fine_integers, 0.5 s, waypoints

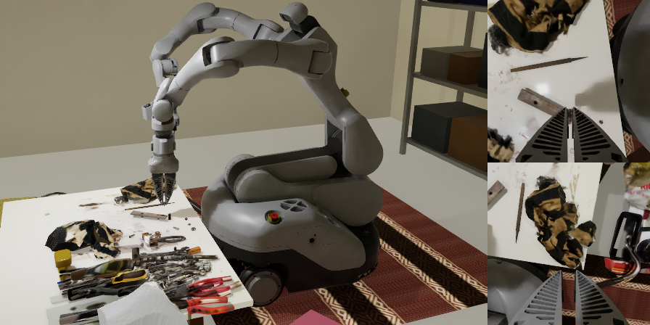R 429 -244 143, 0 0 -100, 25 -97 0, 21. L 488 38 63, 3 -2 -100, -100 9 -3, 7. Base. Camera 670 1800 844, -24 -91 -34, -97 26 0
42950,-24436,14313,31140,3992,0,2132,48786,3803,6306,-21145,23094,-593,741,0,0,0

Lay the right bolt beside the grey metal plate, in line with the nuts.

42963,-24433,14306,31124,3997,20,2258,44173,952,5523,-19146,24840,-197,0,-2,4,6
